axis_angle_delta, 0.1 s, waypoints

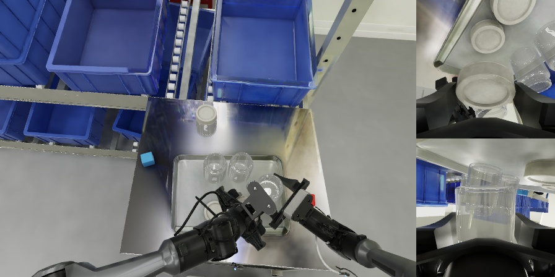R 311 -107 97, 62 74 -26, -78 60 -19, 74. L 232 -36 149, 44 -35 -83, 75 64 13, 73. Camera 73 58 819, 48 3 -88, 7 -100 1

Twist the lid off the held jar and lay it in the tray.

right position: 0.7 -1.7 -0.1; rotation: 0.27 0.63 0.73 1.5; gripper: 5.7
left position: 0.0 -1.2 -2.9; rotation: 0.79 0.59 0.15 2.1; gripper: 5.7
